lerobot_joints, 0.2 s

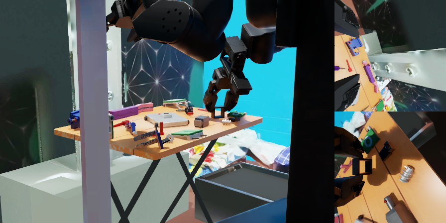R joints -33 -46 85 -115 85 15 80, 349 -165 29, 47 -20 -86, 38 92 0, 40. L joints 20 17 19 -161 47 80 18, 380 232 266, 82 -11 -56, -15 -99 -3, 82. Camera -696 858 311, 78 -60 -20, -61 -79 0
{"right_j1.pos": -33.3, "right_j2.pos": -45.7, "right_j3.pos": 84.8, "right_j4.pos": -115.0, "right_j5.pos": 85.1, "right_j6.pos": 15.4, "right_j7.pos": 79.9, "right_grip.pos": 48, "left_j1.pos": 19.6, "left_j2.pos": 17.1, "left_j3.pos": 18.6, "left_j4.pos": -161.3, "left_j5.pos": 46.7, "left_j6.pos": 79.5, "left_j7.pos": 18.3, "left_grip.pos": 100}

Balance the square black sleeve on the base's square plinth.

{"right_j1.pos": -33.3, "right_j2.pos": -45.8, "right_j3.pos": 84.8, "right_j4.pos": -115.1, "right_j5.pos": 85.1, "right_j6.pos": 15.4, "right_j7.pos": 79.7, "right_grip.pos": 0, "left_j1.pos": 19.6, "left_j2.pos": 17.1, "left_j3.pos": 18.6, "left_j4.pos": -161.3, "left_j5.pos": 46.7, "left_j6.pos": 79.5, "left_j7.pos": 18.3, "left_grip.pos": 100}
